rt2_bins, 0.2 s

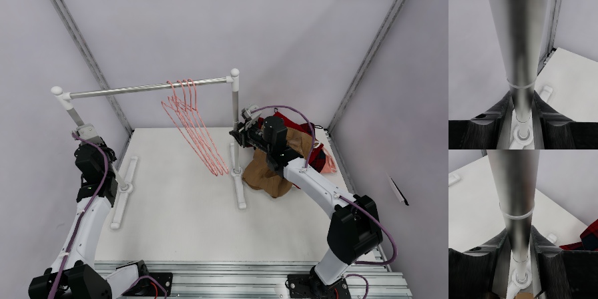R 465 -18 298, 70 70 -10, 71 -70 4, 19. L 381 470 296, 82 56 -11, 56 -83 -5, 19. Camera -75 -2 861, 62 3 -78, 1 -100 -2

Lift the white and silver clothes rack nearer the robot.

0 128 127 129 128 125 128 129 128 128 130 129 126 128 130
